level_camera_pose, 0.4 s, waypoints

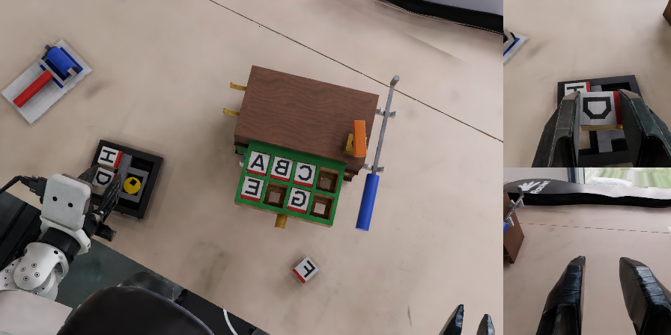R 252 692 -44, 34 20 92, 94 0 -34, 28. L -195 767 138, 33 47 82, 93 -1 -37, 27. Camera 832, 0 98 19, 100 0 0
R563673239534520592594500466028 L451692285533547582593499463027

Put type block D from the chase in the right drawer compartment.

L469675290561533572578492437000
